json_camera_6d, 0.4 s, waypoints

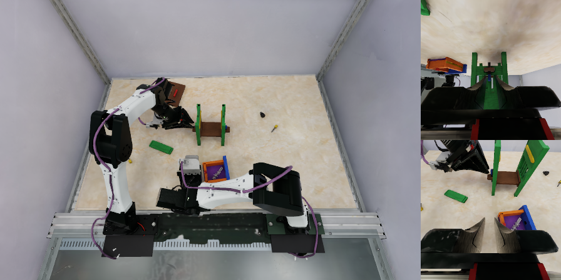R -67 106 817, 0 -70 72, 100 -1 -1, 22. L -89 -66 926, 49 44 75, 4 -87 48, 22. Camera 862, -3 -48 -88
{"right": {"position": [-0.067, 0.106, 0.817], "rotation": [-0.020, -0.718, -0.696, 1.000, -0.014, -0.015], "gripper": 0.022}, "left": {"position": [-0.089, -0.066, 0.926], "rotation": [-0.873, 0.205, 0.443, 0.040, -0.874, 0.484], "gripper": 0.022}}

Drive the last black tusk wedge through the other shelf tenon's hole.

{"right": {"position": [-0.068, 0.106, 0.817], "rotation": [-0.022, -0.722, -0.692, 1.000, -0.011, -0.020], "gripper": 0.022}, "left": {"position": [-0.095, -0.066, 0.919], "rotation": [-0.874, 0.190, 0.448, 0.054, -0.876, 0.478], "gripper": 0.022}}
